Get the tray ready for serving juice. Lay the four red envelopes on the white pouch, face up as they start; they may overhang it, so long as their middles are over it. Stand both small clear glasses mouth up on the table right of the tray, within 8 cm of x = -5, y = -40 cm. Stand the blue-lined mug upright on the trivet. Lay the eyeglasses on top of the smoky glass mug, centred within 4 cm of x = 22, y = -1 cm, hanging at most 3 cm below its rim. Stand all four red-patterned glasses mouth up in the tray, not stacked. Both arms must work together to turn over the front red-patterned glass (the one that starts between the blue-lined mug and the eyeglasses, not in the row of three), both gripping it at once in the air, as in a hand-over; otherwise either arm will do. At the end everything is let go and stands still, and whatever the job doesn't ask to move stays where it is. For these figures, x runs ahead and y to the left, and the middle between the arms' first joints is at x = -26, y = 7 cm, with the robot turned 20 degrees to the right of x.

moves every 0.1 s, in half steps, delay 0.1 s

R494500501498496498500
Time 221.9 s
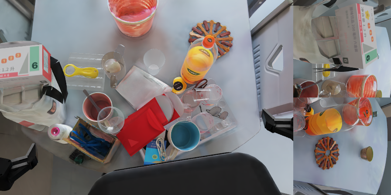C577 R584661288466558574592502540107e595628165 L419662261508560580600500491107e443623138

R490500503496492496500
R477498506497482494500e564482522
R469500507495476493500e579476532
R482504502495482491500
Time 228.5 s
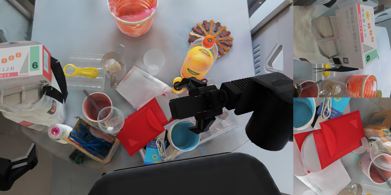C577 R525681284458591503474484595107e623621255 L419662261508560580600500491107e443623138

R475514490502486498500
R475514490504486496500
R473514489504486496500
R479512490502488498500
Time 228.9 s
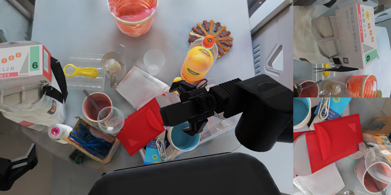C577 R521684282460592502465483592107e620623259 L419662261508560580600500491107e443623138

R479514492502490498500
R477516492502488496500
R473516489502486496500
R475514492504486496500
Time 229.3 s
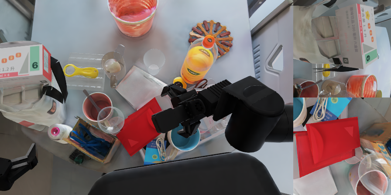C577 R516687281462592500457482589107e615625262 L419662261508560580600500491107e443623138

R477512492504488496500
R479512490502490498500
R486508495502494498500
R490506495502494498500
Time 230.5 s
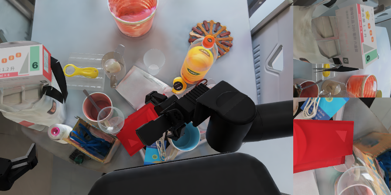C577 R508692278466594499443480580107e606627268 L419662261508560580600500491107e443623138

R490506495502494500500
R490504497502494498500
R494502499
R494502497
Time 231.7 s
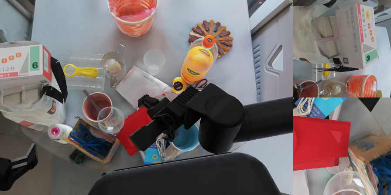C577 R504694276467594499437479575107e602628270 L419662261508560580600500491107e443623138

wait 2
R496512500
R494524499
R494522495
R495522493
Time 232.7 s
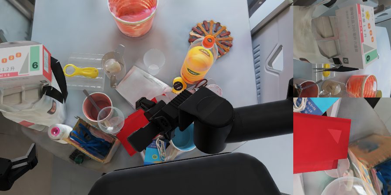C577 R502702276467594499437479575107e599631269 L419662261508560580600500491107e443623138

R492530495
R492530495
R493528493
R492526497
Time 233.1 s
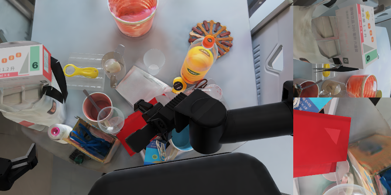C577 R500707276467594499437479575107e597633268 L419662261508560580600500491107e443623138

R492524501
R493514509
R495504516
R494502520496500498500
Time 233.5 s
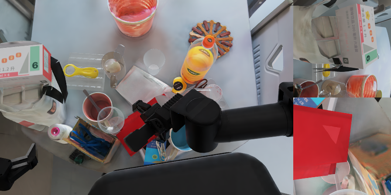C577 R499711276467595499437479575107e595634268 L419662261508560580600500491107e443623138

R496504520494500495500
R499510510487500489500
R504516500480500482500
R500514502483500486500
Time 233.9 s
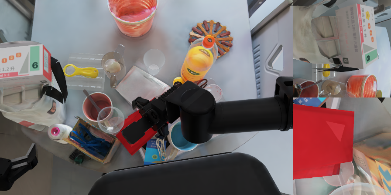C577 R500714278474596491435490576107e592634270 L419662261508560580600500491107e443623138

R500512504487500489500
R500506502493500493478
R498500502498500500478
R500500500500500500483
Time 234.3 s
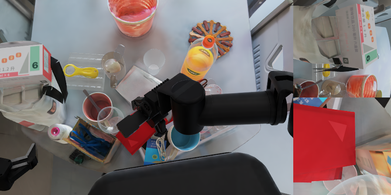C577 R500716278481597483435500576099e587634272 L419662261508560580600500491107e443623138

R502496500500500500490
R500496500500500500490
R500496498500500502490
R500496500
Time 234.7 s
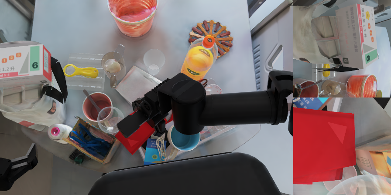C577 R500715278481597483435500576096e588634272 L419662261508560580600500491107e443623138

R500492500498500504490
R500484500495500506490
R504480502493502507490
R506474503493502509490
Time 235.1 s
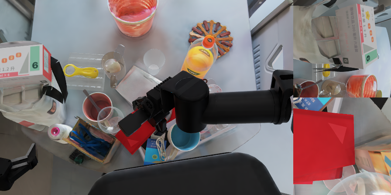C577 R500713279478596481435500576095e590633272 L419662261508560580600500491107e443623138

R510472505493500509490
R508478503493500507490
R511480507495500506490
R513478509496500504490
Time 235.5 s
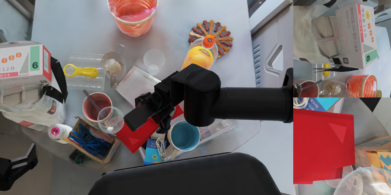C577 R502709279473594477435500576095e594631272 L419662261508560580600500491107e443623138

R515480511498500504490
R513482513
R513486513
R511488513
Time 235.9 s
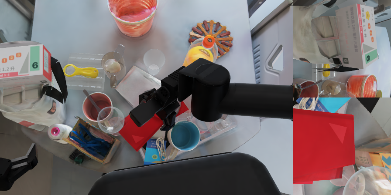C577 R505706281472593476435500576095e598629271 L419662261508560580600500491107e443623138

R511488511
R511490509
R507490509
R505492509
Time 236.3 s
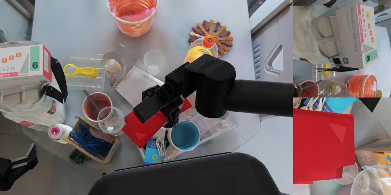C577 R507704283472593476435500576095e600628272 L419662261508560580600500491107e443623138

R505492507
R507494507
R507494507
R507492507
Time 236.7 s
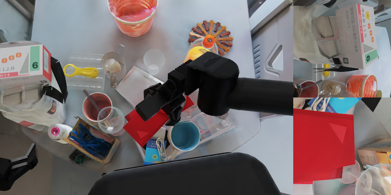C577 R508703285472593476435500576095e601627272 L419662261508560580600500491107e443623138

R507492507
R505492507
R505494507
R503494506
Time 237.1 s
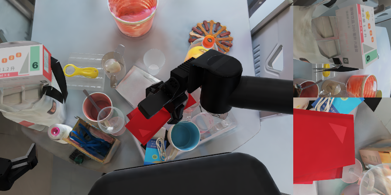C577 R510702286471593476435500576095e602627272 L419662261508560580600500491107e443623138

R505494507
R507494509
R507494509
R505494507
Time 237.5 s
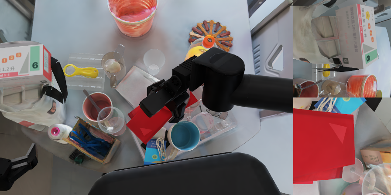C577 R511702287471593476435500576095e603626272 L419662261508560580600500491107e443623138

R504496504
hold
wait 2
R495498512500506500490
R488500521500508500490
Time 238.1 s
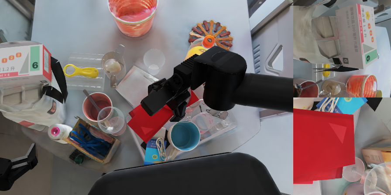C577 R511701288471593476435500576095e603626272 L419662261508560580600500491107e443623138

R484502525500508500490
R484502525500508500490
R483502527500510500490
R481502526500510500490
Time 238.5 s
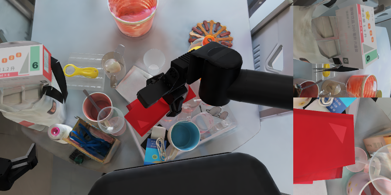C577 R509702293470593477440501580095e600627273 L419662261508560580600500491107e443623138

R481502526502508500490
R481500526502508500490
R484500525500508500490
R484504523500506500490
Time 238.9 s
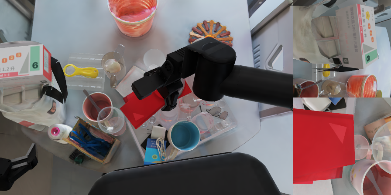C577 R506702298470593479445500583095e596628274 L419662261508560580600500491107e443623138

R484508525502506498490
R482508524502506498490
R482506524502504498490
R484506525502504498490
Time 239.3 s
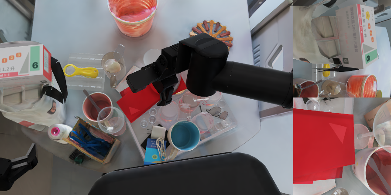C577 R503704302470593481448501586095e592628275 L419662261508560580600500491107e443623138

R486516517505504494490
R491526509507504489490
R492530503507502489490
R494526503507500491490
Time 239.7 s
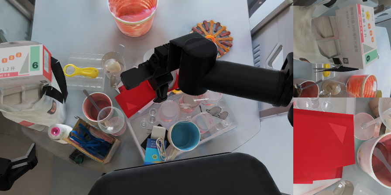C577 R501707305474596485451500587095e587629276 L419662261508560580600500491107e443623138

R498518502505500492490
R498518500505500492490
R498520502505502490490
R496522500505500490490
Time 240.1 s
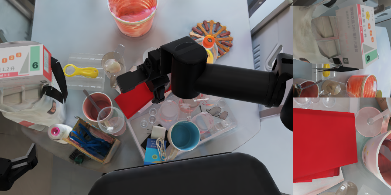C577 R500711306480597489451500587094e583630277 L419662261508560580600500491107e443623138

R498520500505500490490
R500516500505500492490
R498514502505500492490
R500514502503500492490
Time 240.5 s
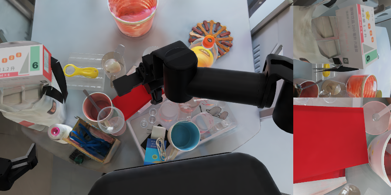C577 R500714306486599492452500588094e579631277 L419662261508560580600500491107e443623138

R500512502503500492490
R500512502503500492490
R498512500503498492490
R500510500503498494490
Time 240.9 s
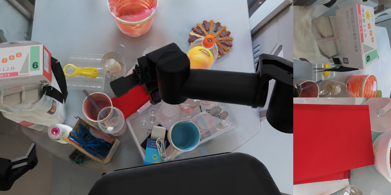C577 R500717307491599494452501588093e575631277 L419662261508560580600500491107e443623138

R502510500503500494490
R502510502503500492490
R500512500503500492490
R500512500501500494490
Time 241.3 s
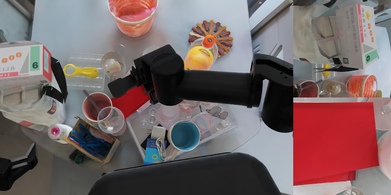C577 R500718308495600496452501588093e572631278 L419662261508560580600500491107e443623138

R502514498501500492490
R502510496
R502510496500498496490
R502512498501498494504
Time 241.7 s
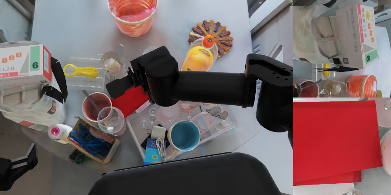C577 R500720308499600497452502588092e569631278 L419662261508560580600500491107e443623138

R502512498501500494500
R500506498500500496514
R502504498500500498512
R500504498500498498509
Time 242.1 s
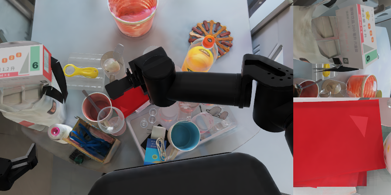C577 R500721308501600497452503588098e567631278 L419662261508560580600500491107e443623138

hold
hold
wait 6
R500490500
R500480498
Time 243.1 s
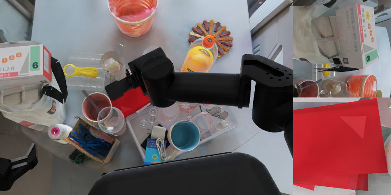C577 R500721308502600497451504587103e567631278 L419662261508560580600500491107e443623138

R500472500
R500470500
R500470500
R500470500
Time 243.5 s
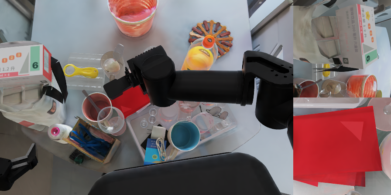C577 R500716307502600497451504587103e568629279 L419662261508560580600500491107e443623138

R500476500
R504476498500502502487
R506472497500502500487
R506470499500502500490
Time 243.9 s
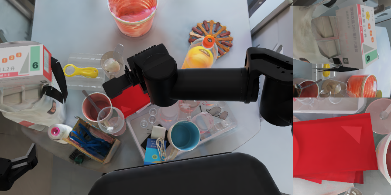C577 R501711307502600497452504587097e570627281 L419662261508560580600500491107e443623138

R504468500
R508470499
R508470499
R506478499
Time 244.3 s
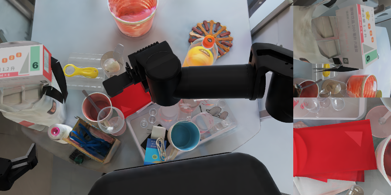C577 R502705306502600497452504588091e573625282 L419662261508560580600500491107e443623138

R510482499500504500488
R518482496500506498488
R522480496500506498492
R522478496500506498500
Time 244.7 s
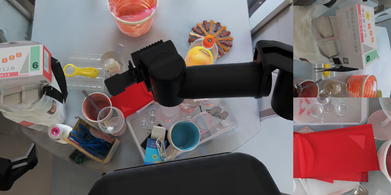C577 R504701305503600496454505589080e575623283 L419662261508560580600500491107e443623138

R523480494500506498500
R521480494502506500500
R521482494500504500500
R523484494500506498492
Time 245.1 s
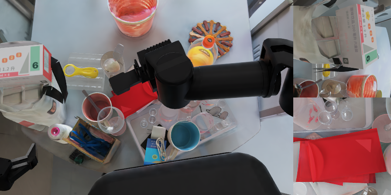C577 R509697304504600497458505591080e579622283 L419662261508560580600500491107e443623138

R524486496500508498492
R527488492500506498494
R529486495500506498500
R527486492500508498500
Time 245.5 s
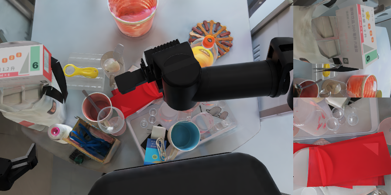C577 R514694303505600496463505593072e582620284 L419662261508560580600500491107e443623138

R527486494500508498500
R527488492500506496500
R525490494500506498500e517502494
R523490494500506498492e519504492
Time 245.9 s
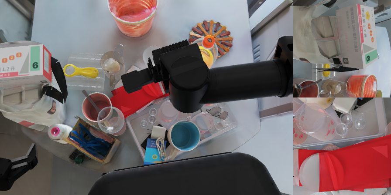C577 R519692302507600497467506594072e586619284 L419662261508560580600500491107e443623138

R527492490498508498492
R527490492500508498494
R529488493500508498500
R527486492500508498500
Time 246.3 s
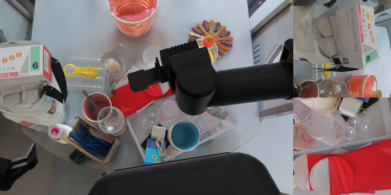C577 R524690301508600496473506596065e589619283 L419662261508560580600500491107e443623138

R527488494500508498500
R527488494500506498500
R525490494500506498500
R522494496500506498495
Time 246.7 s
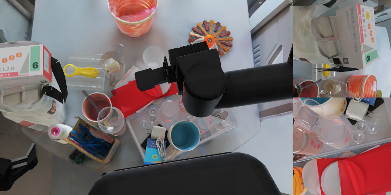C577 R529687300510599495478507597065e593617283 L419662261508560580600500491107e443623138

R522496498500506498495
R524498498500506498500
R522498498500506498500
R520498498500506498500
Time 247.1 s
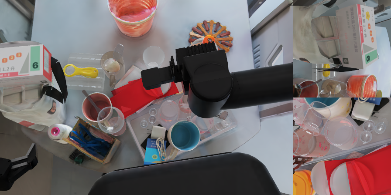C577 R533687299511599495482507598061e595616282 L419662261508560580600500491107e443623138

R516498498500506498500
R514498497
R514502495498506498500
R514500499
